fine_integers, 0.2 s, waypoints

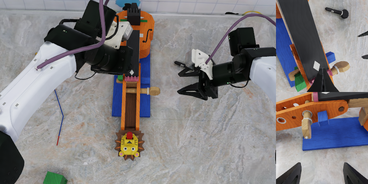R 410 -128 123, 7 83 -55, 99 -10 -2, 54. L 427 21 174, 27 -52 -81, -32 -84 43, 0. Camera 1 8 841, 47 -2 -88, 1 -100 2
40971,-12814,12312,-17218,-15423,-9085,5375,42707,2130,17376,25638,-3308,4833,0

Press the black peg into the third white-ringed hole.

44541,-18060,10471,-21804,-13914,-8098,5478,42885,2763,18651,25518,-3403,5270,0
